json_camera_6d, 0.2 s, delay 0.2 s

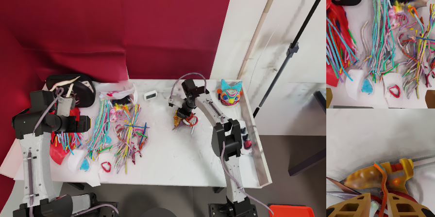R 94 26 1071, -32 39 86, 38 -78 50, 16. L -357 61 782, 4 9 100, 100 -2 -4, 94. Camera 981, -2 -56 -83
{"right": {"position": [0.094, 0.026, 1.071], "rotation": [-0.868, -0.487, -0.100, 0.380, -0.780, 0.497], "gripper": 0.016}, "left": {"position": [-0.357, 0.061, 0.782], "rotation": [-0.017, -0.996, 0.086, 0.999, -0.020, -0.039], "gripper": 0.094}}

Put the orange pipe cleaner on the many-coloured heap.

{"right": {"position": [0.107, 0.025, 1.076], "rotation": [-0.854, -0.510, -0.102, 0.391, -0.757, 0.523], "gripper": 0.016}, "left": {"position": [-0.357, 0.061, 0.782], "rotation": [-0.017, -0.996, 0.085, 0.999, -0.020, -0.039], "gripper": 0.094}}
